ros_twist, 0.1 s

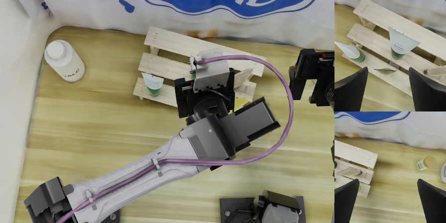R 277 -275 298, 83 0 -56, 1 -100 1, 87. L 278 -63 203, 86 16 -49, 18 -98 1, 61. Camera 80 6 905, 20 -1 -98, -3 -100 0

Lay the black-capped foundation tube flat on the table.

right_twist: {linear: {x: 0.000, y: 0.000, z: 0.000}, angular: {x: 0.00, y: 0.00, z: 0.00}}
right_gripper: {position: 0.087}
left_twist: {linear: {x: 0.016, y: 0.004, z: -0.034}, angular: {x: -0.04, y: 0.06, z: -0.01}}
left_gripper: {position: 0.062}
